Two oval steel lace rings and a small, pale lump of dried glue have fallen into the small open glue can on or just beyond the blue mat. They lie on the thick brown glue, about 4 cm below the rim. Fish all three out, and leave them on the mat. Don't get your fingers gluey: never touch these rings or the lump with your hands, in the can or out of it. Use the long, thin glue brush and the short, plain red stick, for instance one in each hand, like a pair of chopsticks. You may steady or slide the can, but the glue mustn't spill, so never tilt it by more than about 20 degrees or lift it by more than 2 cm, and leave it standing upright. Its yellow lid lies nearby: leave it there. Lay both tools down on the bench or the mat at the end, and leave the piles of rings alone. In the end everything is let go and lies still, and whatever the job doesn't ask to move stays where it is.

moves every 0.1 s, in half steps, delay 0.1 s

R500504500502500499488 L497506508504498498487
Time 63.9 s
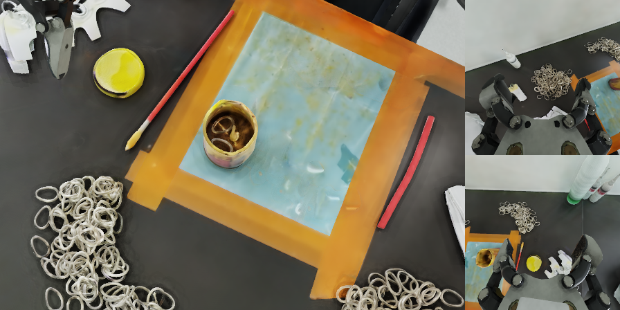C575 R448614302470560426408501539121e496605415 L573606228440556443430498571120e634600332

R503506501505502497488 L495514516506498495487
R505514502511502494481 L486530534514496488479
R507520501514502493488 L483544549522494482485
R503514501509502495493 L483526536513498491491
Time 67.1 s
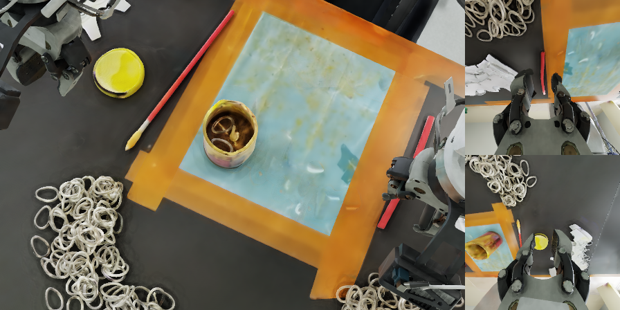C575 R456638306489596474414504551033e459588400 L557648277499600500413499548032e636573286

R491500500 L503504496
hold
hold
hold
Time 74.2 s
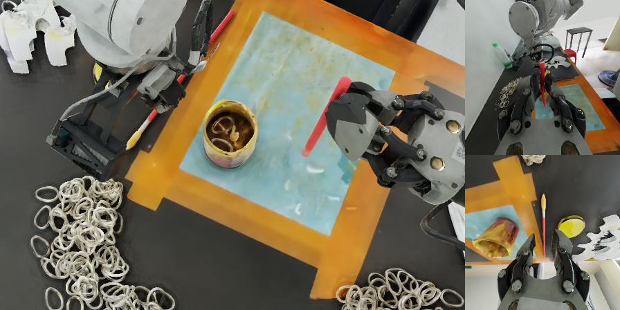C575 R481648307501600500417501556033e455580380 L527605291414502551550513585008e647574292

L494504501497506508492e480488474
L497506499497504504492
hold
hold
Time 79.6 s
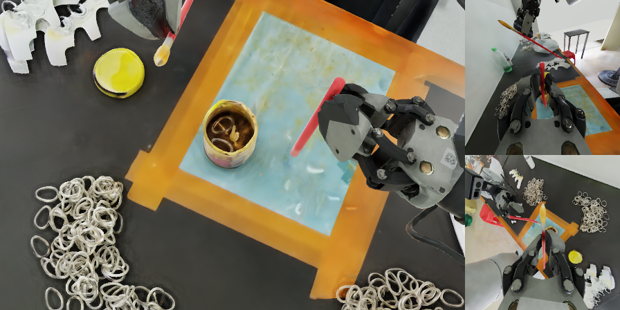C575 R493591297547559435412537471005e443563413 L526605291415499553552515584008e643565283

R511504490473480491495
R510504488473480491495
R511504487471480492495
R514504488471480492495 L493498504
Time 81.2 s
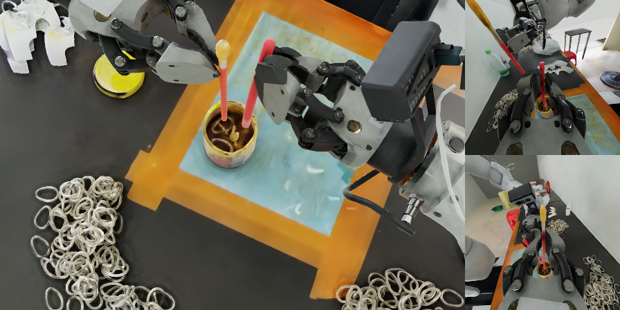C575 R502591290583505445445512418005e451579404 L512606300415501553553515584008e635570283

R503504496494496501495 L490498507
R504502495492496497495 L489498510502500499492
R502500495494496497495e495494487 L488498508
Re490488489 L493498508
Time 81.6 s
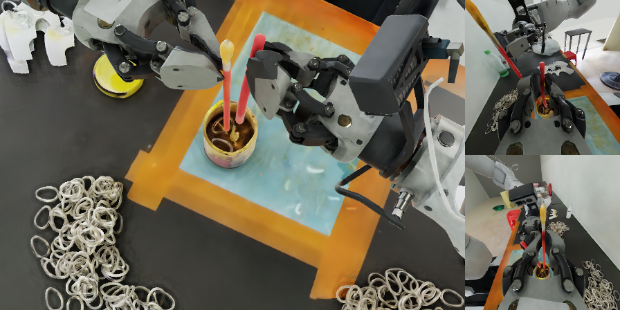C575 R504591290585501447448509415005e451580402 L510605301415501553552514584008e634571283

R496502497 L497500504
hold
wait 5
R498502501 L503500501
R494502501 L506500503499498498492
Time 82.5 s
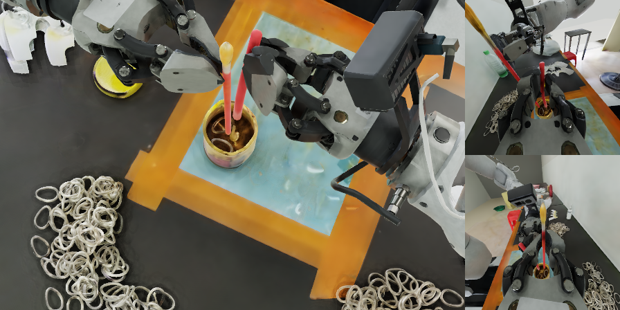C575 R503592289585502447448508415005e450578400 L510605302415501553552514584008e634571283

R494512501500498500495 L506510503501496497492
R496520500e486480487 L506520503
R498536501 L504534503
R498542501 L501542502
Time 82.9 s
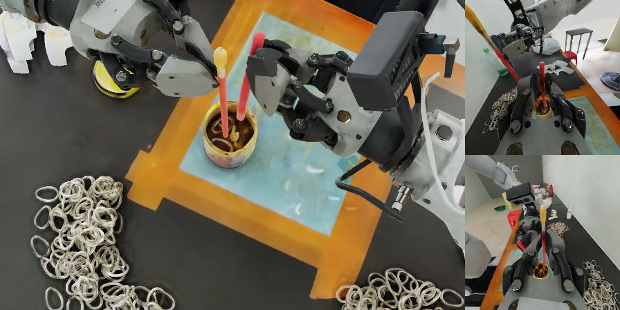C575 R502595289585502448448508415005e449577399 L511609302414501552551514585008e634572283

R503530501 L501532502
R504524500e494490488 L503528501
R503522501e491486487 L500526500
R499528503 L501526502
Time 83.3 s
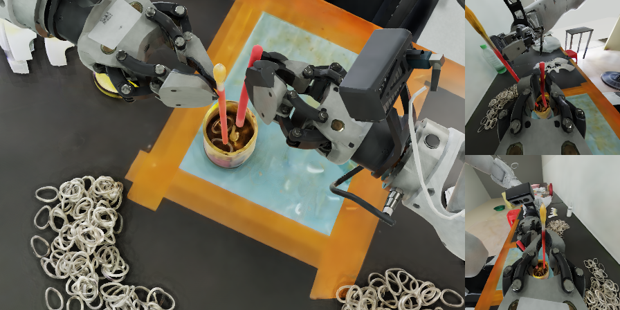C575 R502601289586501448448508415005e450577398 L511614302414501552551514585008e632574284

R500518500 L501518502
R502514499 L501516502
R503514501e491486487 L500516500
R503510501e486478487 L500512500
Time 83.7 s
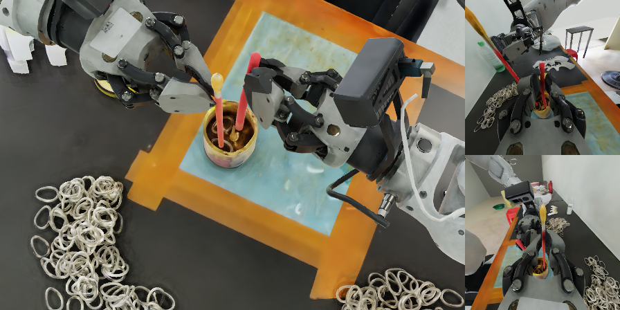C575 R502605289585501448448508415005e449576397 L511618302414501552551513585008e630575285

R501510502 L501510502
R500508500 L503512501
R500510500 L503514501
R503508501e494486488 L503518501
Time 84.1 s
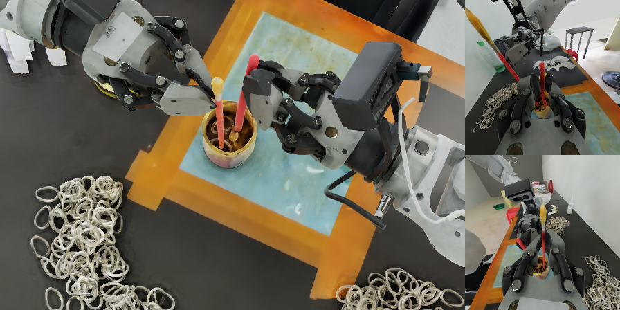C575 R502606289585502448448508415005e448574395 L510618302414500552551514585008e630576285

R503506501e492486488 L504518503
L505516502
L505516502497500495492
L505516502497500495492
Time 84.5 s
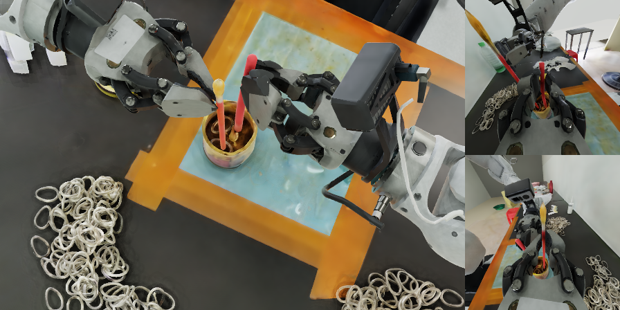C575 R502606289586501448448508415005e447573394 L510618302414500552551514585008e629576285

L506516499
L506516499
L506516499
L506516499
L506516499
L506516499
L506516499
L506516499
L506516499
R501494502 L506508499
R501488502 L506502499
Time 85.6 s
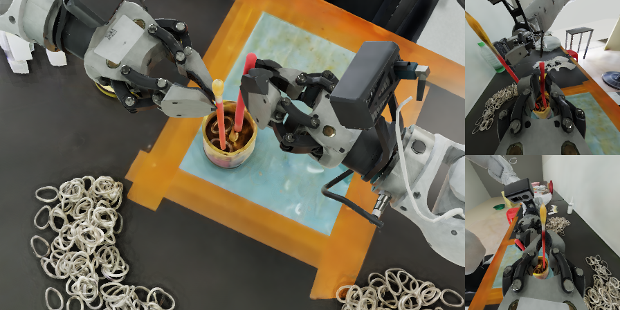C575 R502606289585502448448509415005e447572394 L510618303414500552551514585008e630575285

R500466500 L506480499
R501446497e481464503 L504458498
R501432497e479458502 L501442497
R502434499 L500440500
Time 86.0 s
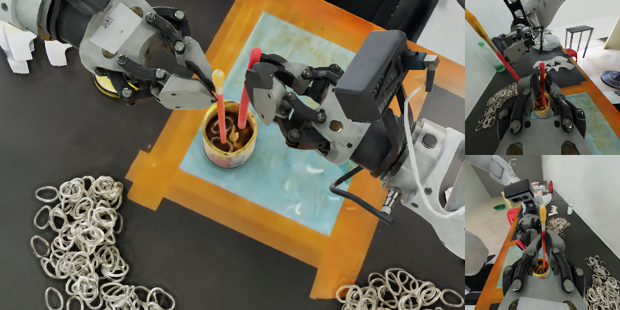C575 R502600289585503448448509415005e444568395 L511612302414503551551513585008e633573284

R501448497 L500456500
R501462497 L500470500
R501478497 L502486499
R501484497 L502494499
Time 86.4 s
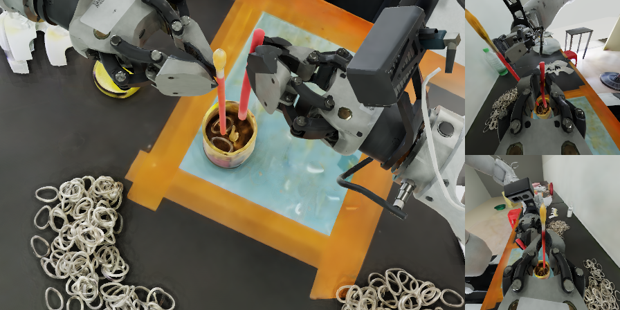C575 R502594290586503448448509415005e443565396 L511606302414502552551513585008e635571283

R501488497
R501488497
R501490497
R499494498
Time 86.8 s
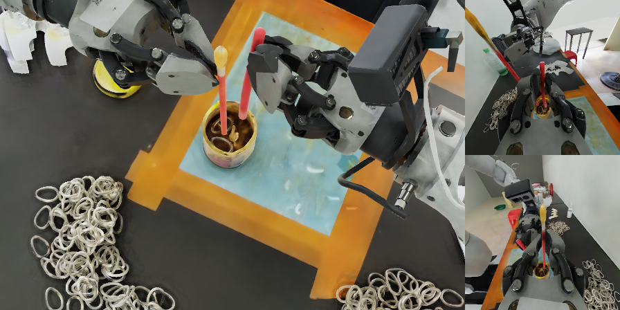C575 R502593289586502448448509415005e443564396 L511606302414502552551513585008e635571283

hold
hold
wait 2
L500498487
R499500503501502502495 L499498476502502499493
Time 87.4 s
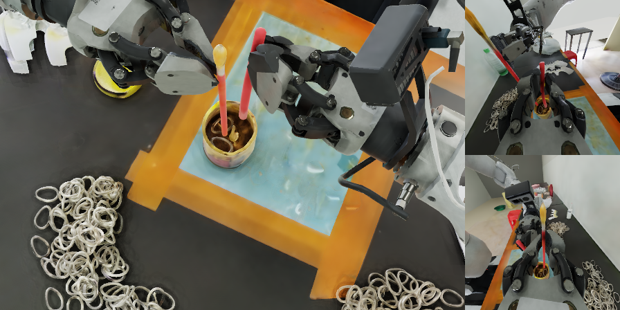C575 R502592289586502448448508415005e442564397 L511605302415502552552513584008e635571283

R499506503 L497506468502502499493
R501512502 L497514472501502502492
R501528502 L498532483
R503540501e502502490 L499544494
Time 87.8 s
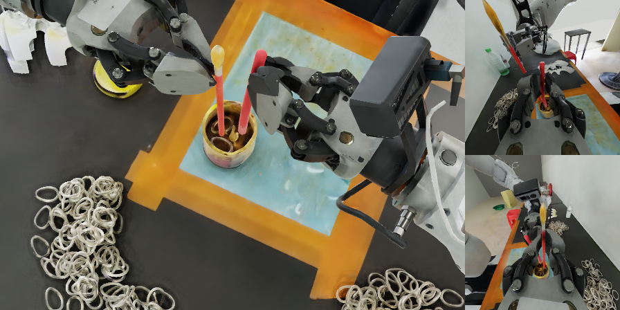C575 R502595289585502448448508415005e443564396 L511607297415501553553513584008e632571282

R503532501e499496489 L498534501
R502528499 L501530502
R499526498 L501530502
R502528499 L501534502
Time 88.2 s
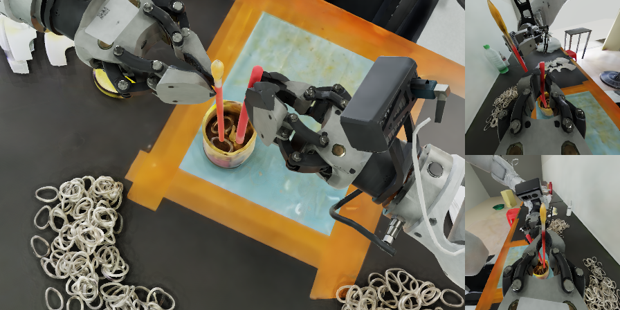C575 R501600289585502448447508415005e443565395 L511613296415501553553513584008e630573283

R503524501 L499526503
R503518501 L499522503
R503518501e498492492 L501520502
R503514501e495488491 L501516502
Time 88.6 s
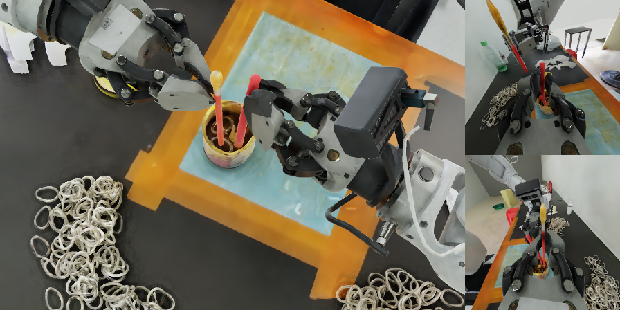C575 R502604289585502447447508415005e444566393 L511617296415501553553513584008e628574284

R503512501 L501514502
R502510499 L499514503
R502512499 L499516503
R503512501 L500514504
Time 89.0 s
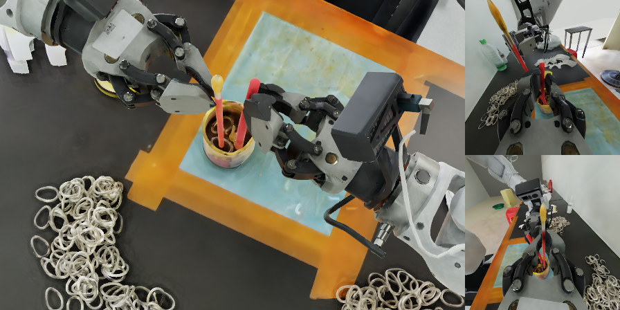C575 R502606289585502448447508415005e444566392 L510619296415501553553513584008e627575284

R503508501 L502510504
R503504501e496492497 L501508502
R501504502e496490497 L501506502
R501504502 L501506502
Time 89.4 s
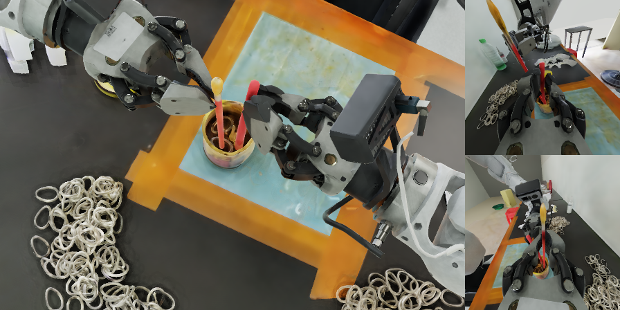C575 R502606289585502447447508415005e444566391 L511619296415501553553513584008e627575284

R503504501 L500504504
R502504499 L500504504
R500504500 L501504502
R501504502
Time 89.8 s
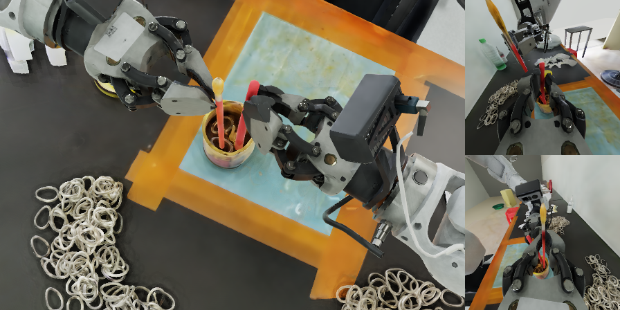C575 R502606289585502447447508415005e443565391 L511620296415501553553513584008e627576284

R501504502
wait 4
R499500503 L502498499
R497498504 L502496499
R495498498 L500496500
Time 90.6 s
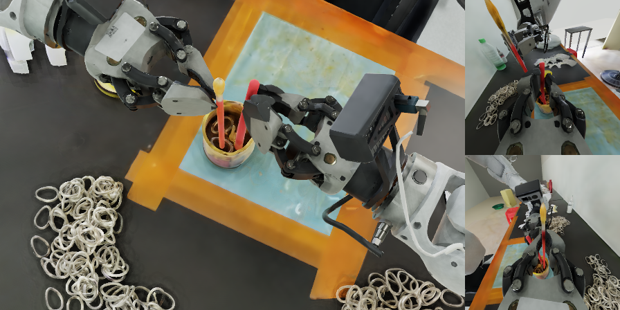C575 R502606290585502447447508415005e443565391 L511620297415501553553513584008e627576284

R495498494 L496496500
R493498490 L494496501
R492498488e496486488 L490496503
R494498492e494484489 L488496504
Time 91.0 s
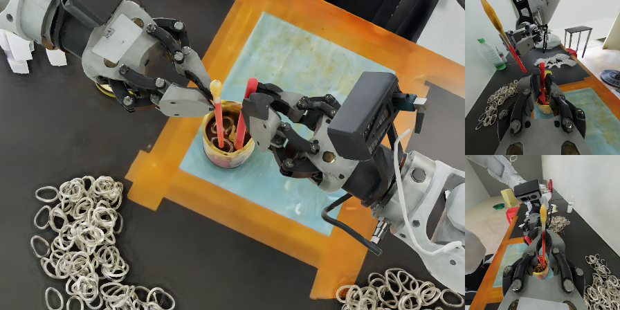C575 R501606288585502448448509415005e443564390 L510620298415501553553512584008e626576284

R496498497 L487496505
R498498501 L488496504
R501498502 L488496504
R502498504 L490496503
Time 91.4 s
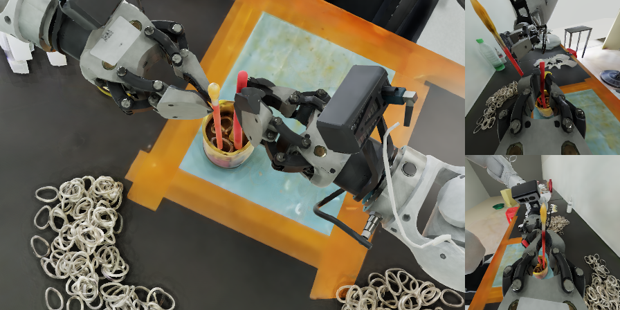C575 R501606289585503448448508415005e443563389 L508620299416502553553513584008e625576284

R502498504 L490496503
R503500505e496486500 L492496497
R504500507e494486501 L492496493
R505500509 L494496489
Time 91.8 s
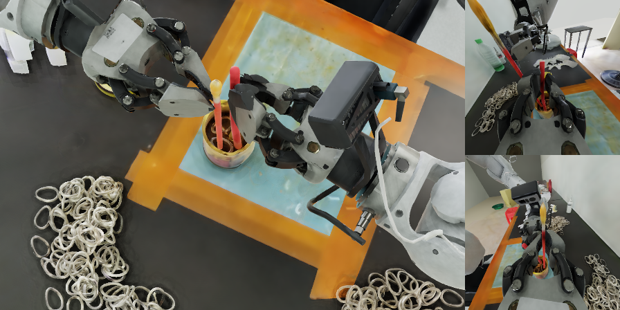C575 R502606289585502447447508415005e442562389 L507620299416501554553512584008e624577284

R505500509 L494496488
R503500505 L494496489
L495496491
R501498502 L498494492
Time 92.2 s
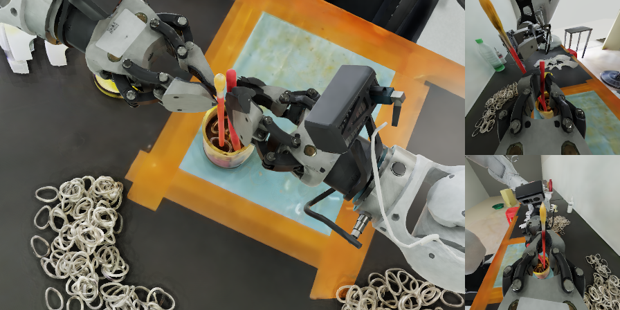C575 R502606290585503447447508415005e442561390 L506620299416501554553512584008e623577284

L498494492
Re495486496 L498494492
R500496500e495484494 L498492492
L499492494
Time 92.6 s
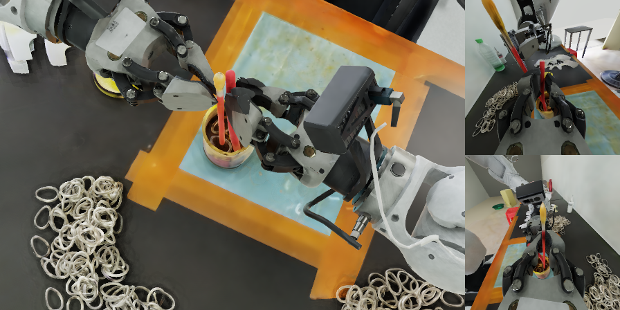C575 R502606291585503447447508415005e442560389 L506620298415502553553512584008e623577284

R500496500 L499492498
R499496498 L498492501
R499494498 L498494501
R499492498 L500492500
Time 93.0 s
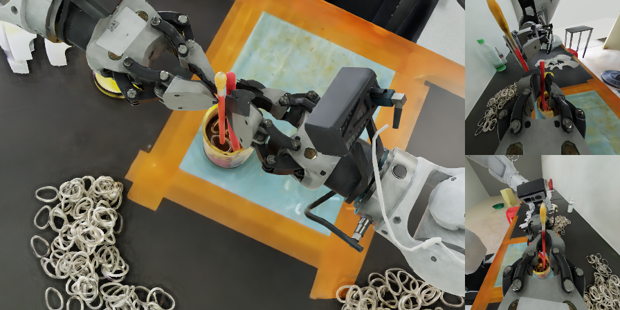C575 R502606291585503448448508415005e442560389 L506619298415501553553513584008e624576284

R499488498 L500490500
R498484501 L500486500
R498482501e492480502 L501484502
R500476500e492476502 L501478502
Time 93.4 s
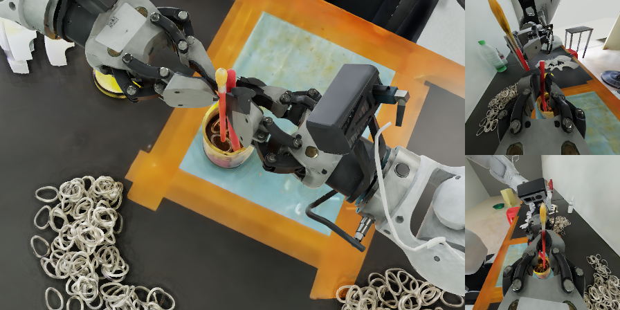C575 R502604291585503448448509415005e441558390 L506617298415501553553513584008e625576284

R500472500 L502474504
R499468503 L503470505
R500466504 L503468505
R501466502 L502468504
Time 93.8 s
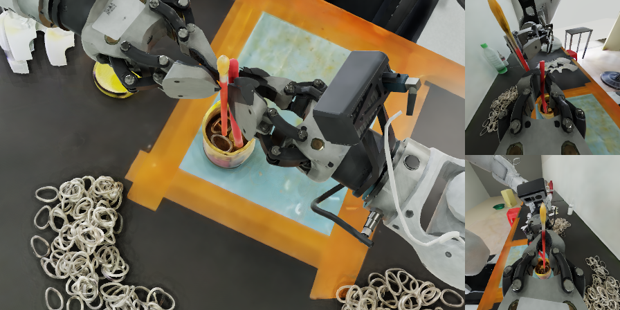C575 R503598292585503448448509415005e440554391 L506611298415501553553512584008e628574283

R500468500 L501470502
R497474499 L501476502
R497478499 L501482502
R499486498 L501490502
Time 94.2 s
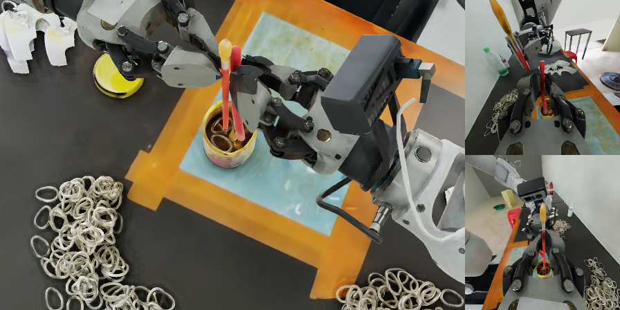C575 R503595292585503448448509415005e439553393 L507607298415501553553513584008e629572282

R499492498 L500494500
R499494498 L500496500
R497494499 L500496500
R497490499
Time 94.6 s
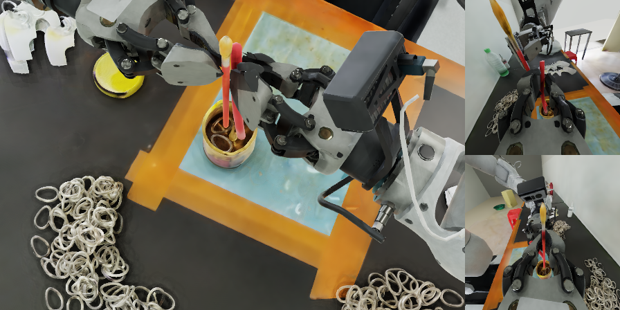C575 R503594292585503448448508415005e439552393 L507606298415501553553513584008e630572282

R498486496e496482497
R499490498e495484496 L500496500
R500496500 L500496500
L498496501
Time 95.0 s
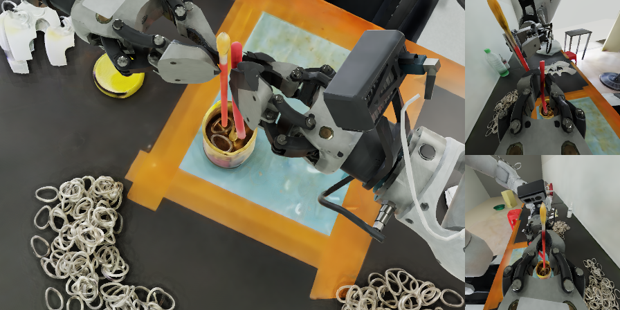C575 R503593292585503448448508415005e438550392 L507606298415501553553513584008e630571282

L499496503e498490492
L501496502e498490492
hold
hold
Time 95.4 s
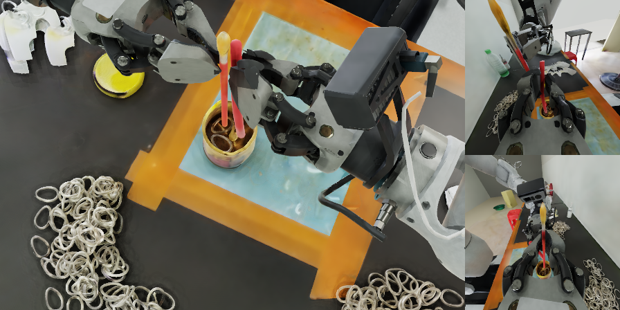C575 R503593292585503447447508415005e438550392 L507605299415501553553513584008e630570281

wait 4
R498498496 L502500504
R496498493 L504500507
R495500491 L506502511
R494500492 L508504512
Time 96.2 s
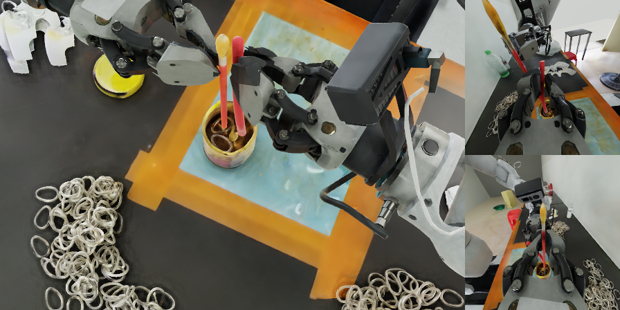C575 R502593291585503447447508415005e439550392 L507605300415501553553513584008e630570281

R495500496 L505504506
R498498496 L502502504
hold
hold
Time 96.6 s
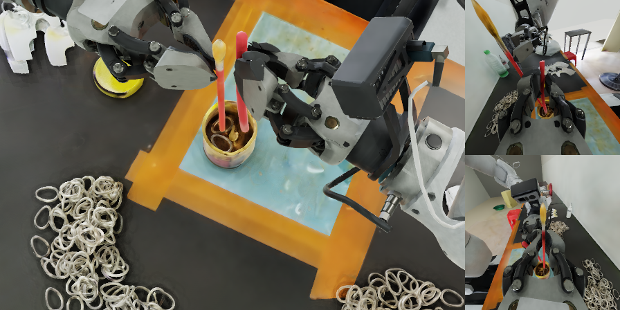C575 R502592290585503447447508415005e439550391 L508605300415501553553513584008e631570281

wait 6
L512500496505502504493
R502502499 L523498493508502512493
R502510499 L527506486509500513493
R502520499500498500496 L527508486509498513493
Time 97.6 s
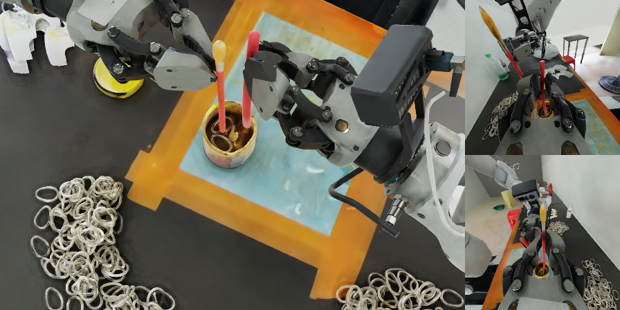C575 R502593290585503448448508415005e439551390 L511604299416492554553513584008e632571282

R502536499 L514508493506498508493
R501546502 L504510498
R501550502 L498506501
R501548502 L500506500
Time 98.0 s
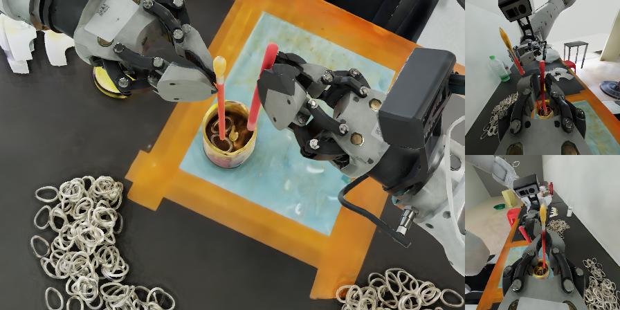C575 R502600290586502448448508415005e440554388 L513605298416488553552512585008e632572283

R501536502 L501504502
R501524502
R501516502
R501514502
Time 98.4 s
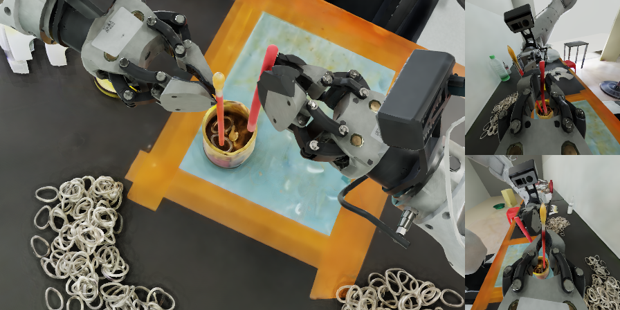C575 R502605290586502448448508415005e441556386 L513605298416488553552512585008e632573283

R501512502e501494488
R501508502e501492488
R505504504
R507502505
